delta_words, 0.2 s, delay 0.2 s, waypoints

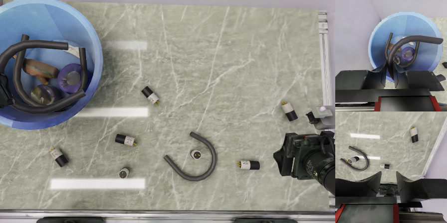R 314 523 -55, -3 91 41, 100 0 7, 47. L -352 447 115, -27 59 76, 96 24 16, 19. Camera 701, 3 99 10, 100 -3 0

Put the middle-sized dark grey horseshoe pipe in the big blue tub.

R left 1 tipaway 0 open 1 L left 70 down 60 away 50 tipaway 2 cw 3 tipright 3 close 19
